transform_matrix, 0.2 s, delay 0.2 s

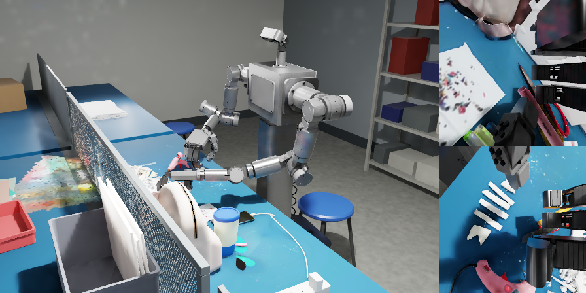R 334 -115 87, -24 5 -97, -96 -18 22, 32, tips -60 -70 134, -66 -108 131, -42 -127 131, -5 -90 65. L 567 171 65, 17 11 -98, 97 13 18, 7, tips -57 99 109, -57 114 113, -29 128 117, -11 105 33. Camera 904 1675 855, -32 -88 -34, -94 34 0
right matrix: 0.165 -0.957 -0.237 0.334 -0.982 -0.181 0.050 -0.115 -0.091 0.225 -0.970 0.087; gripper: 0.032; thumb: -0.060 -0.070 0.134; index: -0.066 -0.108 0.131; middle: -0.042 -0.127 0.131; ring: -0.005 -0.090 0.065
left matrix: -0.144 0.975 0.170 0.567 0.986 0.128 0.106 0.171 0.082 0.183 -0.980 0.065; gripper: 0.007; thumb: -0.057 0.099 0.109; index: -0.057 0.114 0.113; middle: -0.029 0.128 0.117; ring: -0.011 0.105 0.033

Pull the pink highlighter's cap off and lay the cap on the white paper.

right matrix: 0.138 -0.960 -0.243 0.339 -0.984 -0.160 0.073 -0.116 -0.109 0.229 -0.967 0.089; gripper: 0.034; index: -0.065 -0.108 0.131; middle: -0.042 -0.126 0.130
left middle: -0.029 0.128 0.116; ring: -0.011 0.105 0.032
